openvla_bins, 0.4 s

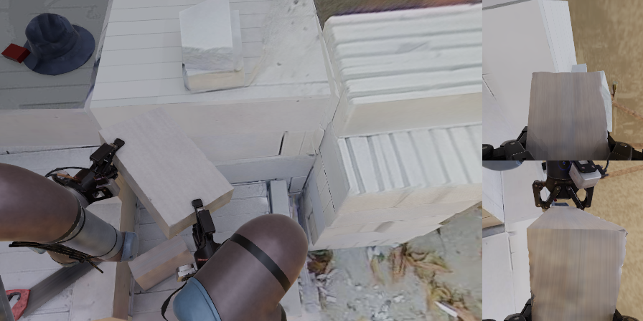R -118 124 877, -34 -81 48, 22 -57 -80, 74. L -331 -29 943, 44 -67 60, 20 -57 -79, 74. Camera 1480, 2 -48 -88

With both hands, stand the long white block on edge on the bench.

131 137 141 116 120 133 96 133 136 143 116 120 133 99
